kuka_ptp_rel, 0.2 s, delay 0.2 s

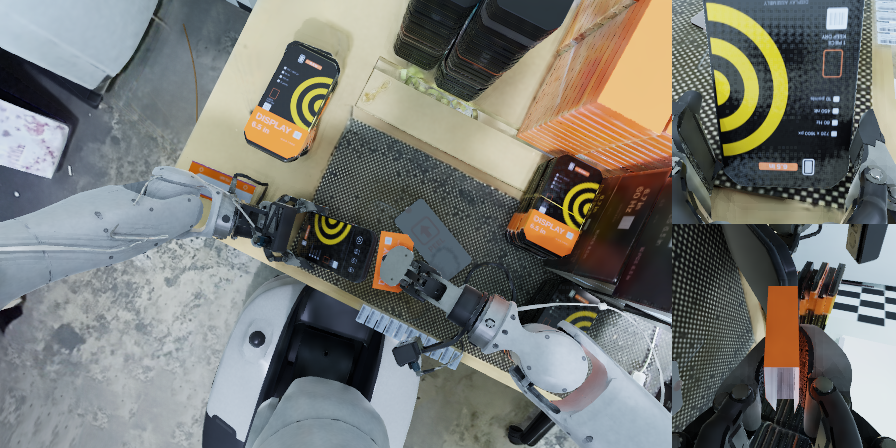R joints -51 -35 12 -109 -142 3 -15, 293 10 128, 21 92 -33, 6 32 95, 14. L joints 38 -40 13 -75 68 -23 47, 287 125 39, 5 -95 -31, -100 -4 -4, 92. Camera 337 107 708, -2 -1 -100, 30 -95 0

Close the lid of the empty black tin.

R: PTP_REL {A1 -0.08, A2 -0.60, A3 -0.15, A4 0.55, A5 -0.21, A6 0.07, A7 0.11}
R: GRIP(10.1)
L: GRIP(74.1)
